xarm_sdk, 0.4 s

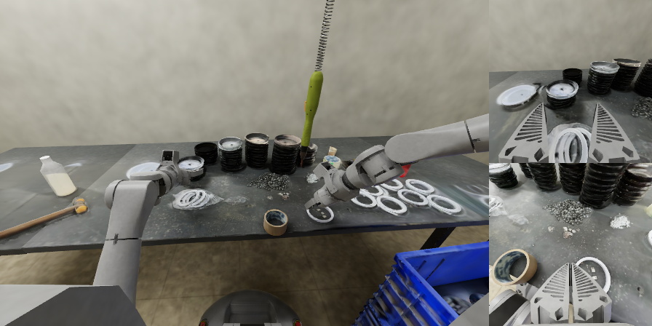R 306 -230 55, 47 21 -86, 42 -91 0, 3. L 436 278 145, 91 0 -42, 0 -100 -1, 118. Base. Camera -233 24 567, 87 0 -50, 0 -100 -1
right.set_servo_cartesian([306.2, -230.4, 55.1, 179.8, -31.1, 24.9])
right.set_gripper_position(23)
left.set_servo_cartesian([435.6, 278.2, 144.5, -178.7, -65.1, -1.2])
left.set_gripper_position(839)
base.move(0.0, 0.0, 0.0)

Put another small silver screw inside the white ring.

right.set_servo_cartesian([316.3, -267.3, 34.3, 179.8, -30.2, 25.0])
right.set_gripper_position(0)
left.set_gripper_position(840)
base.move(-0.3, -0.2, 0.0)
